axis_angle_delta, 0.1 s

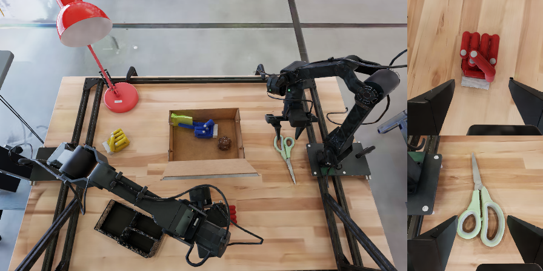R 82 -321 50, -65 -1 -76, -1 100 -1, 61. L -202 -30 76, 13 -41 -90, -98 -16 -7, 65. Camera -253 8 834, 40 -2 -92, -2 -100 1

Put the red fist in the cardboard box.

right position: 0.0 0.0 0.0; gripper: 6.2
left position: 0.7 1.4 -0.5; rotation: 0.85 0.36 -0.40 10.8; gripper: 6.6
